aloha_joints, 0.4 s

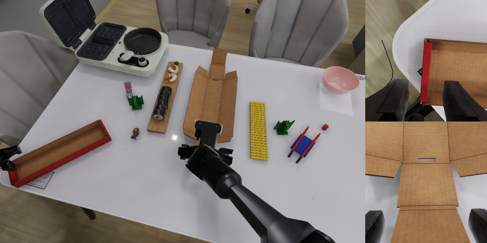R joints 44 123 -93 -36 43 64, 428 4 43, 54 1 -84, 3 -100 1, 83. L joints 51 101 -65 -5 51 6, 223 556 73, 10 11 -99, 73 -69 0, 29. Camera 105 -3 695, 54 12 -83, 22 -97 0
[0.888, 1.771, -1.128, -0.091, 0.886, 0.111, 0.34, 0.766, 2.147, -1.622, -0.622, 0.755, 1.123, 0.99]

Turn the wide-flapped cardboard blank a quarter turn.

[0.887, 1.763, -1.120, -0.089, 0.878, 0.127, 0.36, 0.762, 2.152, -1.637, -0.622, 0.756, 1.124, 1.00]
